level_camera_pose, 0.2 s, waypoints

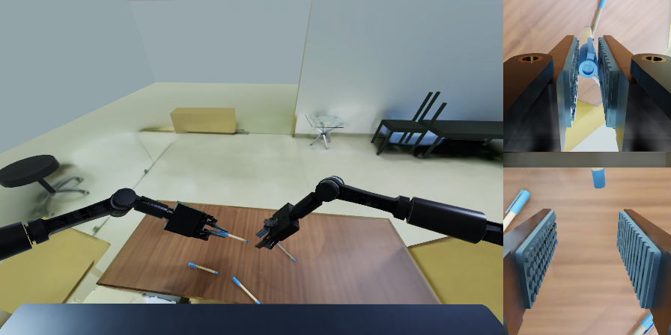R 28 658 349, -53 85 3, 11 4 99, 37. L -119 614 357, 75 66 6, 44 -56 70, 11. Base. Camera 820, 0 63 78, 100 1 0
R507665337447585503511504599037 L470654339575566506544444570011 B500500500

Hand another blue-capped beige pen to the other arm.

R512667341453588507526505596042 L459651345564575514548446569007
